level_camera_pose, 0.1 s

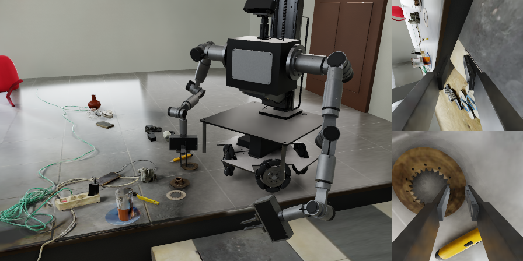R -72 892 1870, -1 100 -1, -100 -1 0, 22. L 194 829 1183, -65 57 50, 45 82 -35, 19. Base. Camera 914, 0 34 94, 100 0 0
R482723717499600499400499500022 L548707546435557550545582465019 B500500500

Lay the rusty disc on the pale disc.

R482720717500600499400500500010
